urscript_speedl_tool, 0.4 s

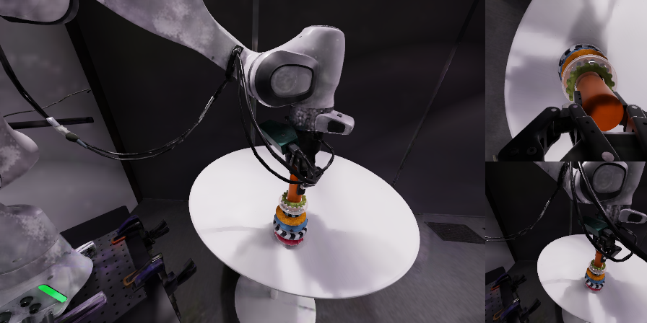R 144 292 382, -1 100 0, -24 0 97, 39. Camera 490, -1 48 88, 100 2 0

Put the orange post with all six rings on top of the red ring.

speedl(in_tool([-0.002, 0.002, 0.006, 0.00, 0.00, 0.00]), a=5)
rq_move(254)
